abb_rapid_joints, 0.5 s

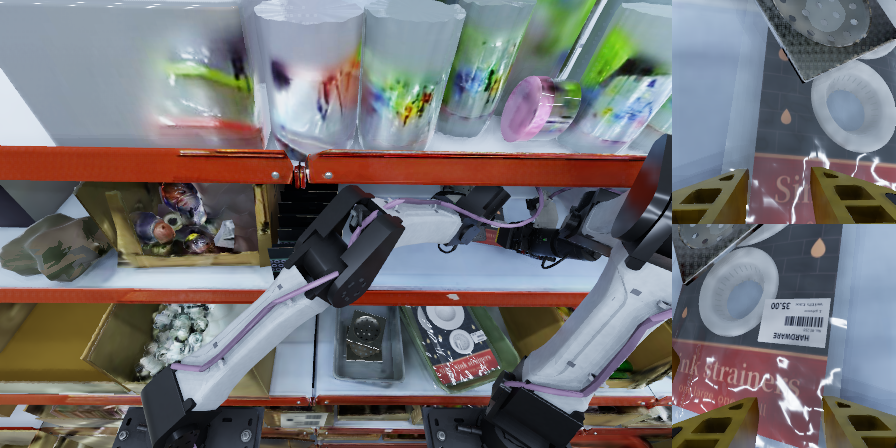R joints -36 110 55 -4 -38 -17, 385 -388 335, 68 25 -68, -1 -94 -35, 31. L joints -55 153 126 -18 -22 -46, 424 -282 335, 67 -34 -66, -15 -93 32, 31. Camera -96 22 874, 70 -2 -72, 0 -100 2
T_ROB_R: MoveAbsJ [-36.4,110.5,54.9,-3.9,-37.6,-16.9], vmax, fine, tool0;
T_ROB_R: g_MoveTo 31.5;
T_ROB_L: MoveAbsJ [-55.4,153.3,126.3,-18.1,-21.5,-45.5], vmax, fine, tool0;
T_ROB_L: g_MoveTo 30.6;

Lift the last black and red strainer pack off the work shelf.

T_ROB_R: MoveAbsJ [-41.9,112.6,59.7,-17.2,-43.0,-32.7], vmax, fine, tool0;
T_ROB_R: g_MoveTo 31.7;
T_ROB_L: MoveAbsJ [-60.7,148.4,119.5,-21.2,-20.5,-47.1], vmax, fine, tool0;
T_ROB_L: g_MoveTo 31.7;
